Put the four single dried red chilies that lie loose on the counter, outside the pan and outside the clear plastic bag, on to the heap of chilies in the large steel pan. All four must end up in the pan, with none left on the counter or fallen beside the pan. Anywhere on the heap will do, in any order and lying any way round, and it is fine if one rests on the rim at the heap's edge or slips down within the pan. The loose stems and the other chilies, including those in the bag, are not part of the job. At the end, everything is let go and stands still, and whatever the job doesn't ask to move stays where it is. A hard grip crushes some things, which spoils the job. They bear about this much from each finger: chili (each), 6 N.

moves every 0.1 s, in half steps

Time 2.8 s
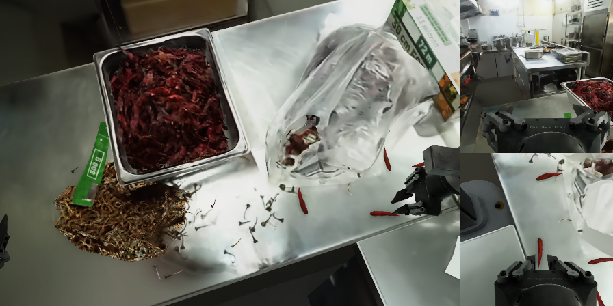C565 R583724319472596501506501600021e648624247 L398673308498529596600501502102e428679153

hold
hold
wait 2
R498514500
R494530501
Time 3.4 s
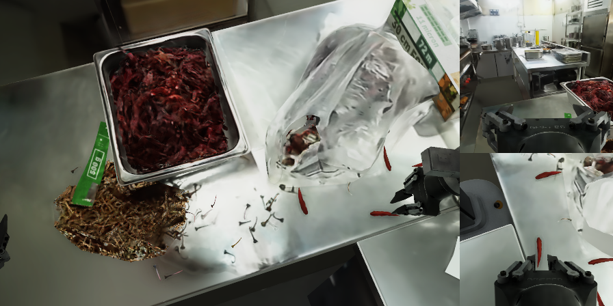C565 R582727320472596502506500600021e648624248 L398673308498529596600501502102e428679153

R492536497498502500500
R491536495
R494528497
R496520496
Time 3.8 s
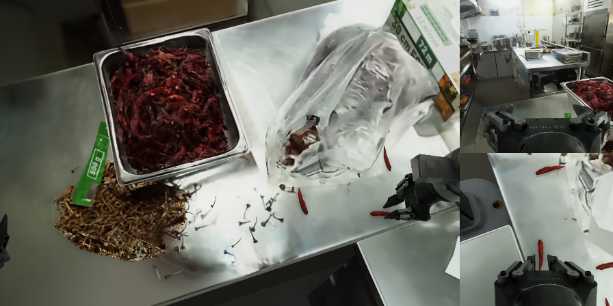C565 R581733320472596501507501600021e648623252 L398673308498529596600501502102e428679153

R496512498
R498508498
R498504500498500500488
R500502500498500500488
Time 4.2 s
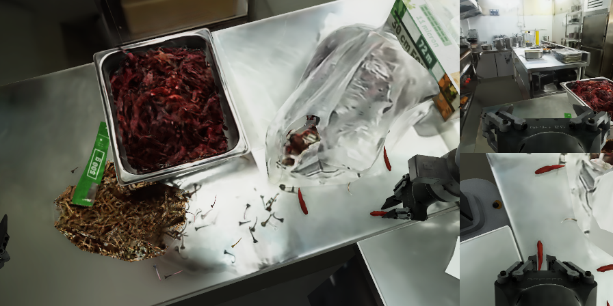C565 R580734320472596501507501600013e648623253 L398673308498529596600501502102e428679153

R500502496500500500492e499508494
Re501508492
hold
hold
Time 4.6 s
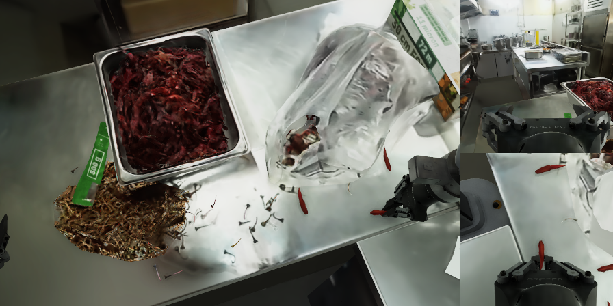C565 R580734320472596501507501600008e648624253 L398673308498529596600501502102e428679153

hold
R500488500
R498474500
R483440516
